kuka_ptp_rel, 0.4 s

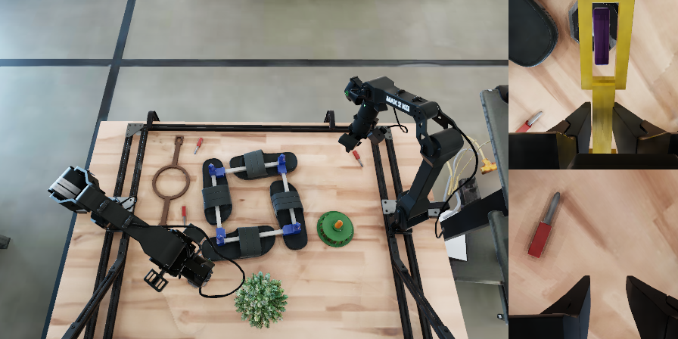R joints -66 107 76 -72 -13 152, 247 -309 87, -29 14 -95, -71 63 32, 24. L joints -30 98 76 -76 0 5, -136 226 129, 7 11 -99, -81 58 1, 14. Camera -294 14 1054, 43 0 -90, 1 -100 0

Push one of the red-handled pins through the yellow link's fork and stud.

R: PTP_REL {A1 -6.87, A2 8.28, A3 9.54, A4 -5.67, A5 4.81, A6 12.00}
R: GRIP(25.3)
L: GRIP(0.0)
